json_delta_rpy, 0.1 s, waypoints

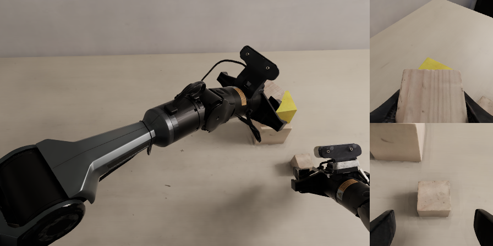R 272 -306 67, 69 7 -72, 9 -100 0, 79. L 376 -178 211, 52 -67 -53, -79 -62 0, 49. Camera -8 0 684, 56 -1 -83, -1 -100 0

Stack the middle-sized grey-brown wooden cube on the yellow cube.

{"right": {"position": {"x": 24.2, "y": 0.2, "z": -28.0}, "rotation": {"roll": 0.0, "pitch": -0.8, "yaw": -0.1}, "grip": 0.78}, "left": {"position": {"x": 37.9, "y": -52.6, "z": -13.5}, "rotation": {"roll": 1.5, "pitch": 0.5, "yaw": 0.6}, "grip": 0.07}}
